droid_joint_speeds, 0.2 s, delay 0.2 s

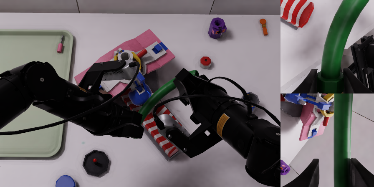R joints 49 70 -43 -58 20 -49, 277 -77 264, 73 44 -52, 20 59 78, 30. L joints -33 85 -57 -45 54 7, 201 22 223, -6 -65 -75, -26 -72 64, 25. Camera -28 -8 864, 43 2 -90, 2 -100 -1

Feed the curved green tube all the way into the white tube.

[-0.01, 0.02, 0.00, -0.05, -0.02, 0.05, 0.69, 0.00, 0.00, 0.00, 0.00, 0.00, 0.00, 0.85]
